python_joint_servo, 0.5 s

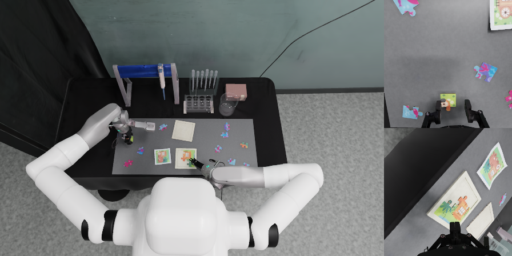R joints 70 51 -110 -132 -30 37 37, 288 -36 59, 40 42 -81, 45 68 58, 0. L joints -78 56 96 -90 -5 39 -67, 413 301 44, 0 -1 -100, -99 -10 0, 40. Camera 19 -30 1186, 38 1 -93, 4 -100 1
right.servo_j([1.215, 0.896, -1.926, -2.298, -0.530, 0.648, 0.651])
right.gripper.move(0.000)
left.servo_j([-1.358, 0.975, 1.671, -1.571, -0.080, 0.673, -1.169])
left.gripper.move(0.040)

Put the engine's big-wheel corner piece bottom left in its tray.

right.servo_j([0.575, 1.105, -1.522, -2.315, 0.202, 0.610, -0.197])
left.servo_j([-1.370, 0.955, 1.723, -1.509, -0.111, 0.618, -1.130])
